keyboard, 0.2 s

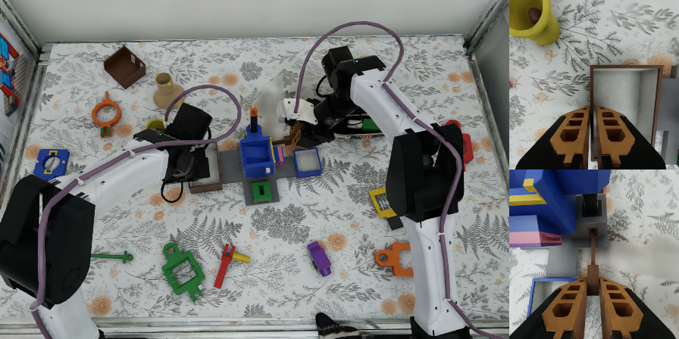R 87 810 449, -58 80 -12, -13 5 99, 12. L -156 818 375, -5 94 32, 99 0 14, 3. Camera 845, -1 91 42, 100 1 0

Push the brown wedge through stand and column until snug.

R> x12 L> x3
